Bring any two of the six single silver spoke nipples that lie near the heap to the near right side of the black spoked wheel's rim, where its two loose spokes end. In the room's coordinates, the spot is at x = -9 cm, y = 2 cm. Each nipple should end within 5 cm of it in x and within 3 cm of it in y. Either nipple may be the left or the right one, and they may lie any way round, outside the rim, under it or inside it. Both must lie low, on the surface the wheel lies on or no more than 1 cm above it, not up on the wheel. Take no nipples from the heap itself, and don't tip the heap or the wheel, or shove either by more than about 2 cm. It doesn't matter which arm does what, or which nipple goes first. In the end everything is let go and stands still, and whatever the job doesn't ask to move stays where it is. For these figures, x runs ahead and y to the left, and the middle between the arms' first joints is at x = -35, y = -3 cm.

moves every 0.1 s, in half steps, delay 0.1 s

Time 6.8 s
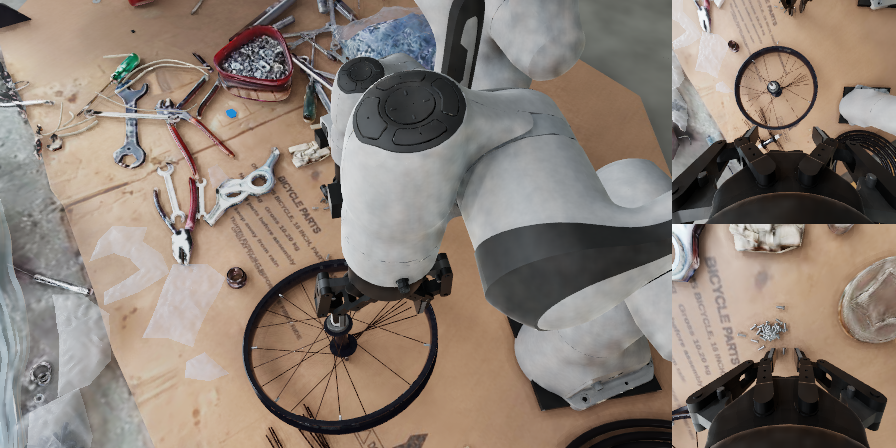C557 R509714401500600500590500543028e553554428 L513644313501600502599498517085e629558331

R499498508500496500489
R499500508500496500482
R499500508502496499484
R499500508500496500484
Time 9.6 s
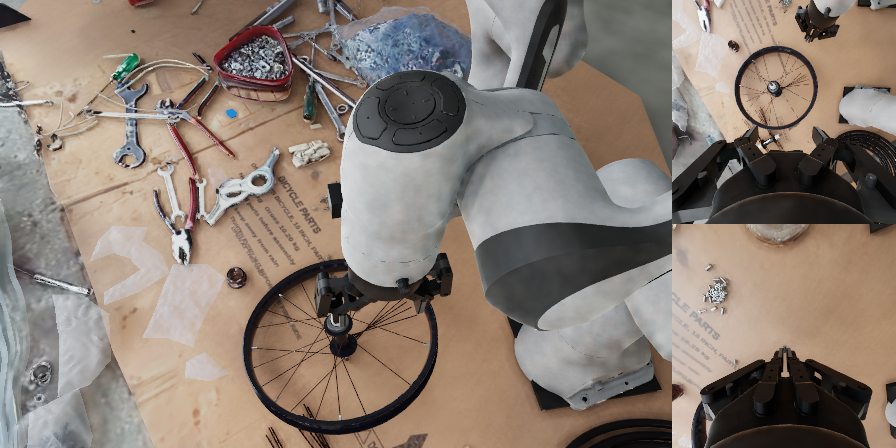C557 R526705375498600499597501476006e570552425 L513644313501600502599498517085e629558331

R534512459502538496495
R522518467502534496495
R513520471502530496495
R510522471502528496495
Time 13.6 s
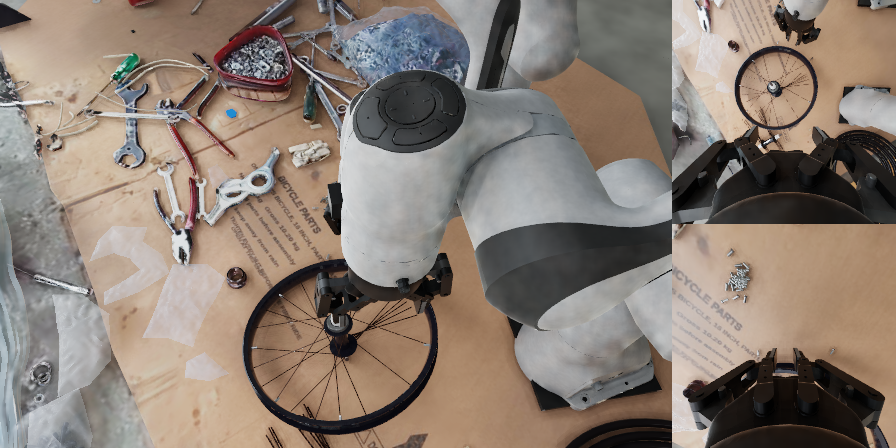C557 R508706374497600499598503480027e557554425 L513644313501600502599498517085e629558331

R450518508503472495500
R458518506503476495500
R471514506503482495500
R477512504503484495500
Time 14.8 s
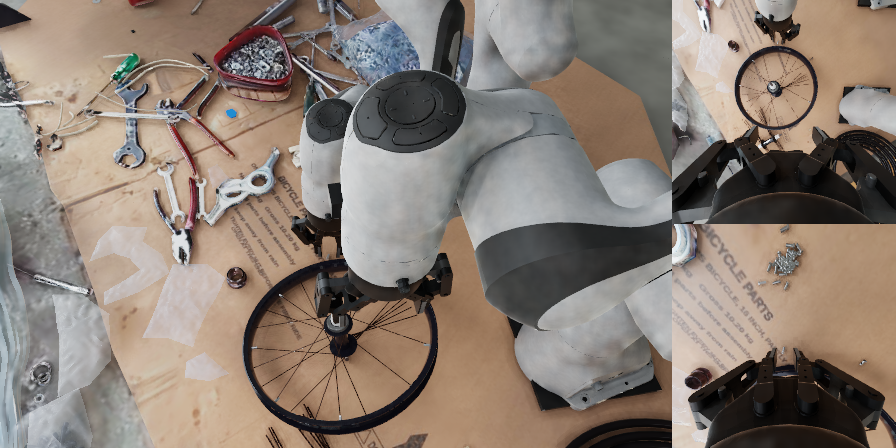C557 R497710373499600499600501496027e544558425 L513644313501600502599498517085e629558331

R497502505503494497500
R498500507503494497500
R498500507503494497500
R499500506503494497500
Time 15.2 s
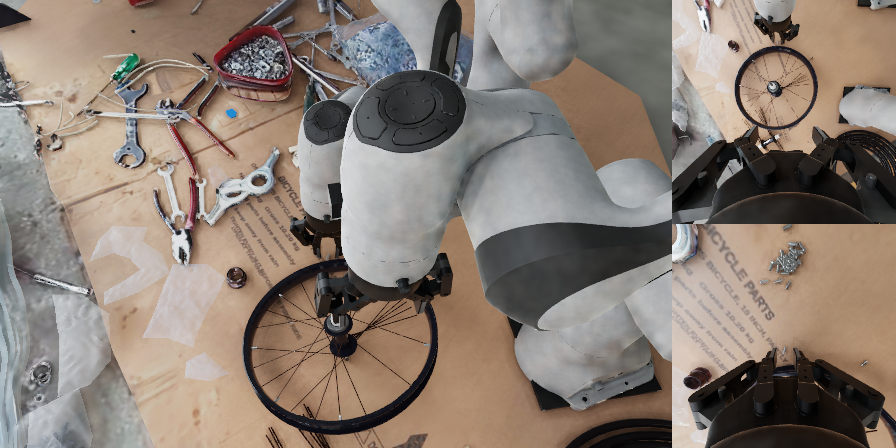C557 R497711373499600499600501497027e544558425 L513644313501600502599498517085e629558331

R498500504
hold
hold
hold
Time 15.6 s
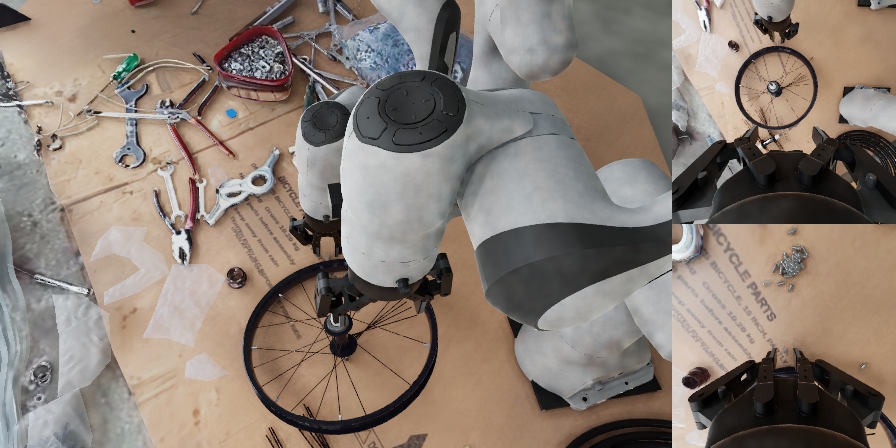C557 R496711374500600501600500500027e544558425 L513644313501600502599498517085e629558331

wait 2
R500504503
R498510504
R498510504
R497512503
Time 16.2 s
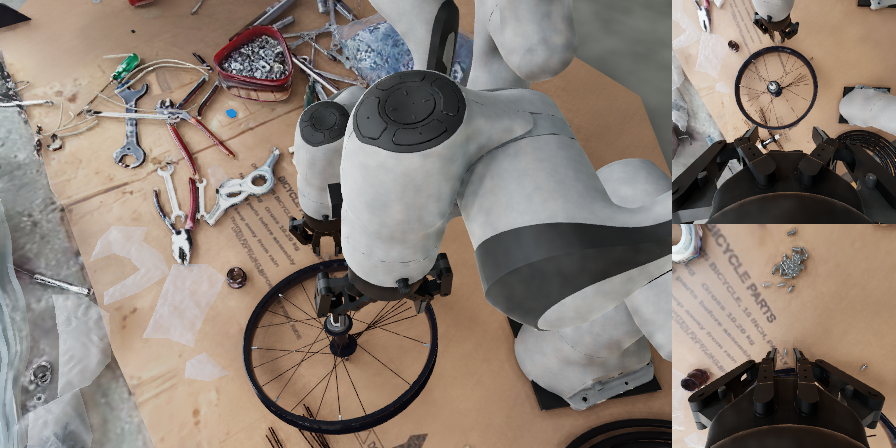C557 R496711375500600501600500499027e543559425 L513644313501600502599498517085e629558331

R496514498
R497512497
R498512494
R500508490
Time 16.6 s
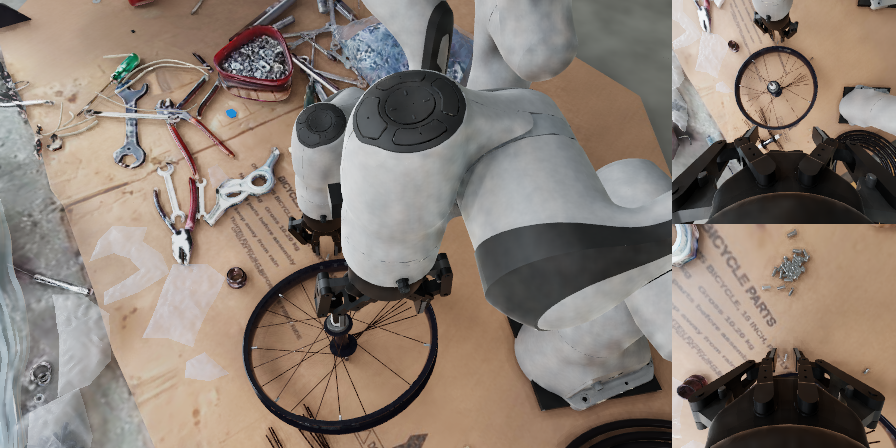C557 R496713376502600501600498499027e541559425 L513644313501600502599498517085e629558331

R500506490
R500502490
R500500490
R500500490
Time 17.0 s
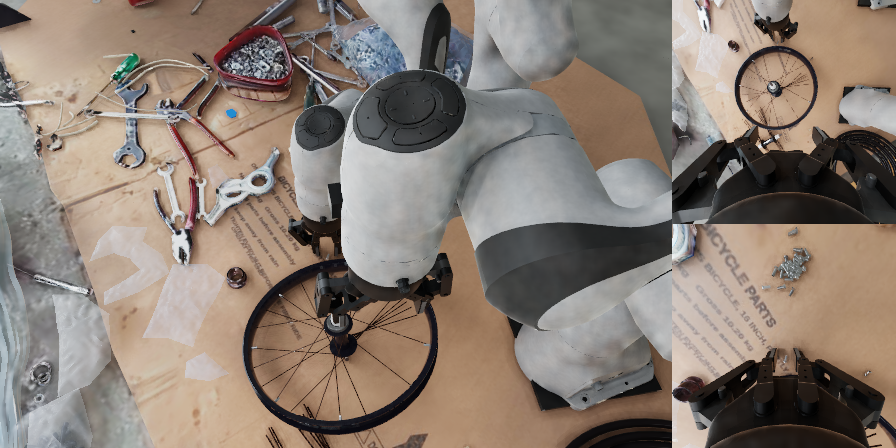C557 R496714376502600502600498499027e541560424 L513644313501600502599498517085e629558331

R500500490
R500500490
R502500493
R502502496
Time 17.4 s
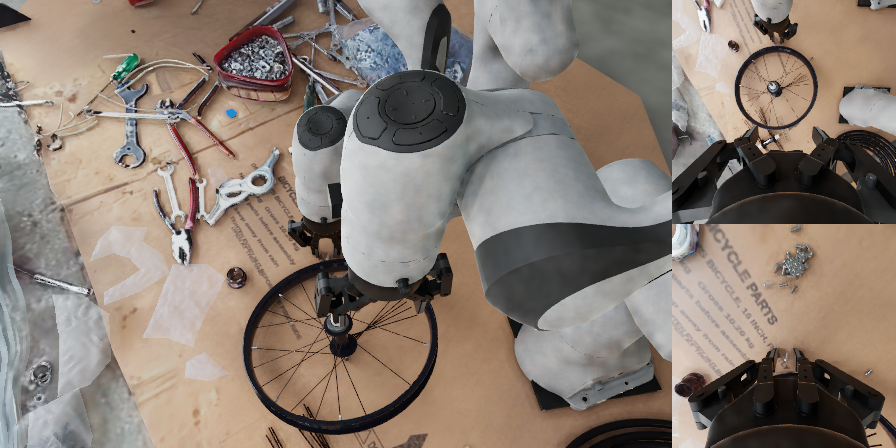C557 R496714374500600501600500500027e540560424 L513644313501600502599498517085e629558331

hold
hold
hold
hold
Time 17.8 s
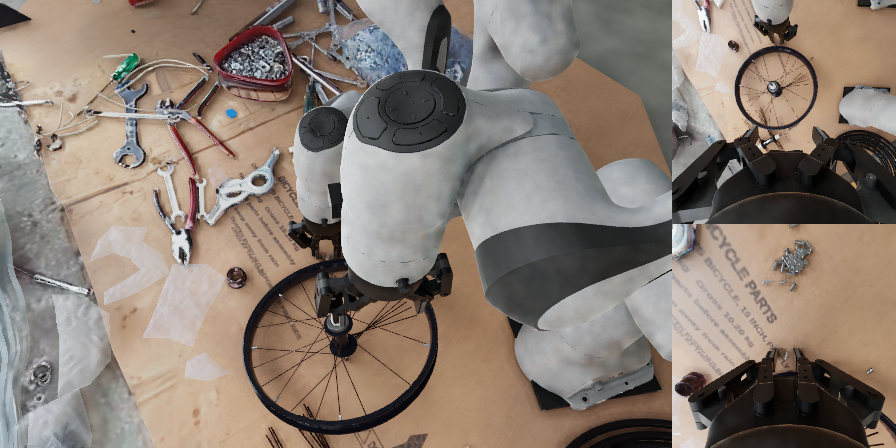C557 R496714374500600500600500499027e540560424 L513644313501600502599498517085e629558331

hold
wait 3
R501498502500500500474
R501498502500500500474
R501498502500500500477
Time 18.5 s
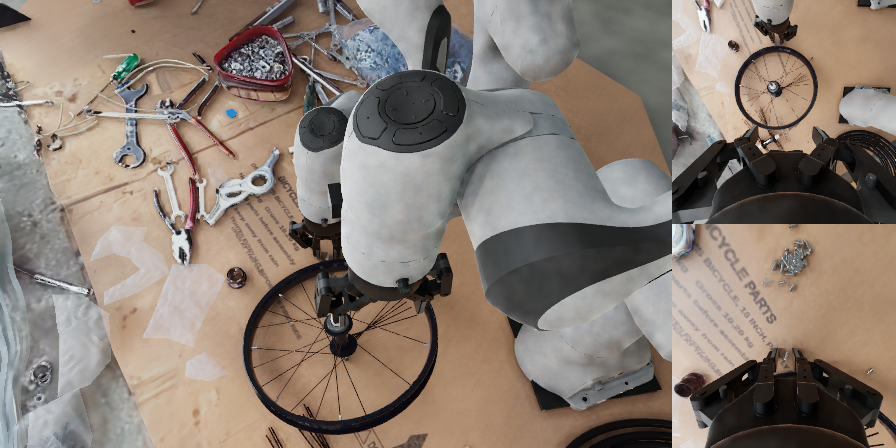C557 R496714374500600500600500499014e540560424 L513644313501600502599498517085e629558331

R500498500500500500486
R500498500500500500495
R500498500500500500494
R504482502500502500494
R508464504500504500494
R528450505500512500494
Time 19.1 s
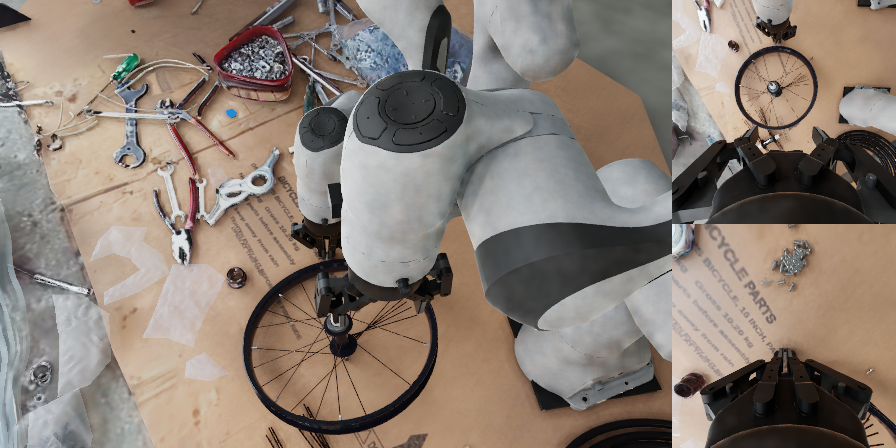C557 R496713374500600500600500497006e542559424 L513644313501600502599498517085e629558331

R546440514501516502494
R572446521503520500494
R589454525506524501494
R577466527506518501494
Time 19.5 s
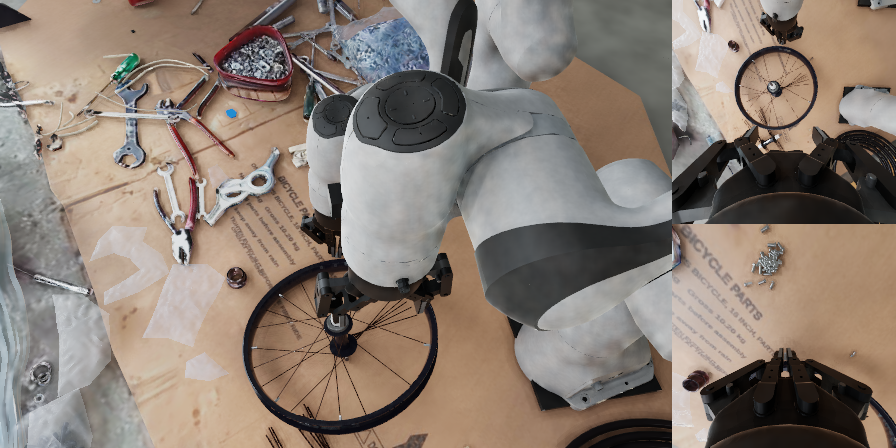C557 R504707372500600497599499486006e551556425 L513644313501600502599498517085e629558331

R579476520506520501494
R584484511506526501494
R573490504506524501494
R575498493504524502494
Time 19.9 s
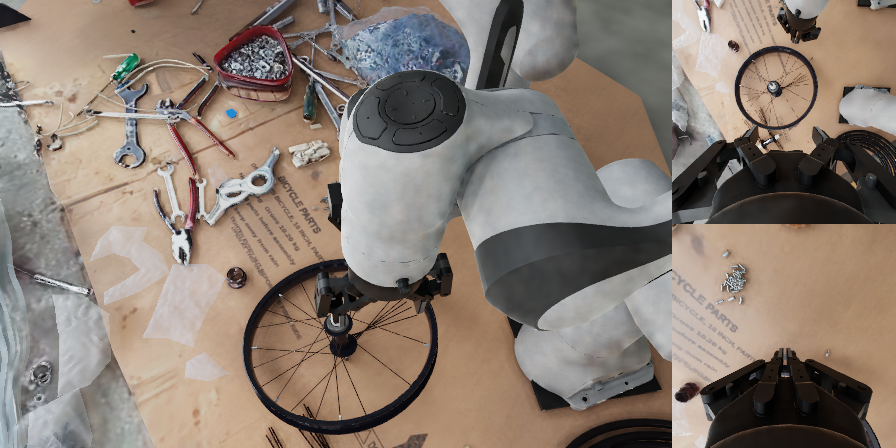C557 R516706374501600499597499475006e561553424 L513644313501600502599498517085e629558331

R568504485504524502494
R554504484501520502494
R542510478501518502494
R529514479500516503494
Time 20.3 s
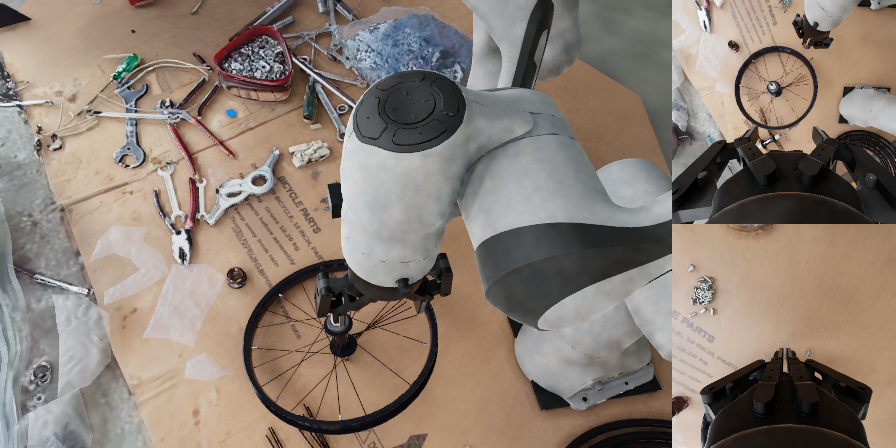C557 R525707372500600500594500465006e564553423 L513644313501600502599498517085e629558331

R525518477498514501494
R522518479499510498494
R515522480499506496494
R509522480
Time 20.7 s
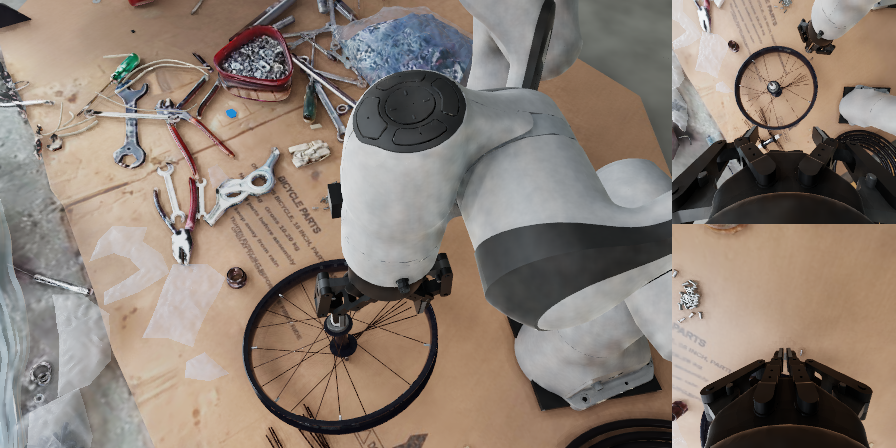C557 R528709370499600501592502460006e562553422 L513644313501600502599498517085e629558331

R503522479
R499522477
R499518477
R499516480
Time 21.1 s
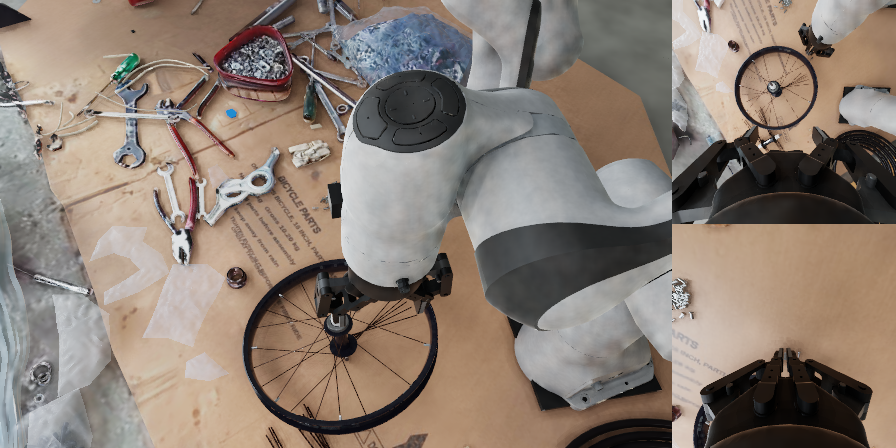C557 R528711369499600500591501459006e557554422 L513644313501600502599498517085e629558331

R499514483
R499512486
R498512488
R498508488
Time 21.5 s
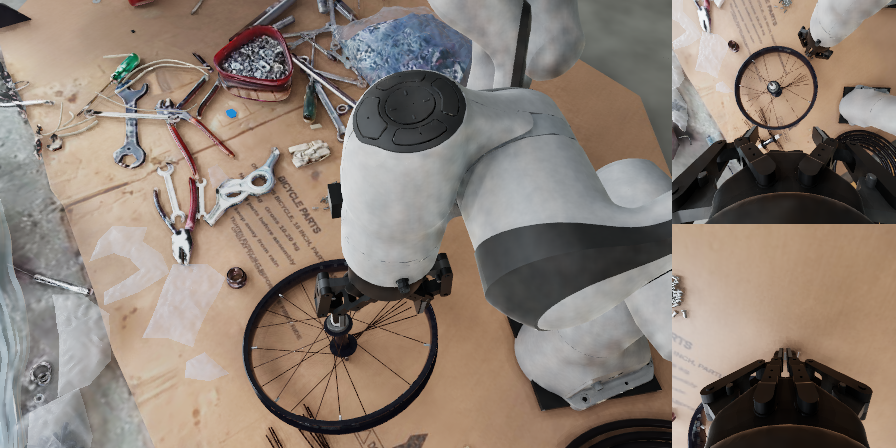C557 R528713368500600500591501459006e555555421 L513644313501600502599498517085e629558331

R498506488
R497504487
R495504488
R495504488
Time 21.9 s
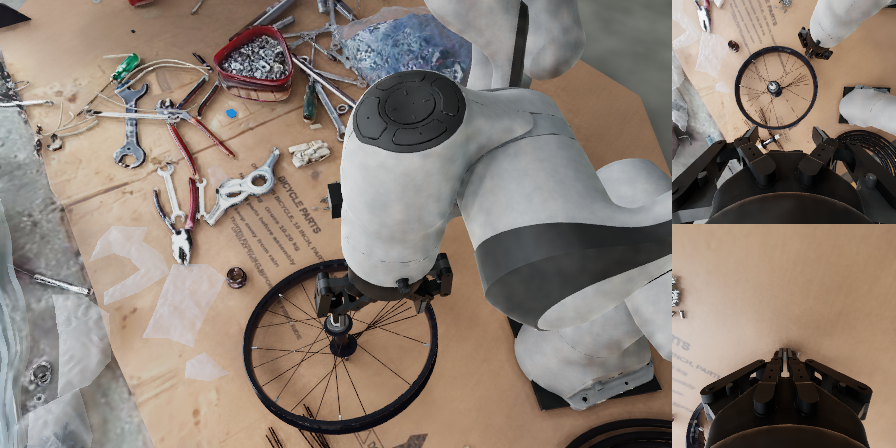C557 R529713368500600500591500459006e554556420 L513644313501600502599498517085e629558331

R497504490
R498504494
hold
hold
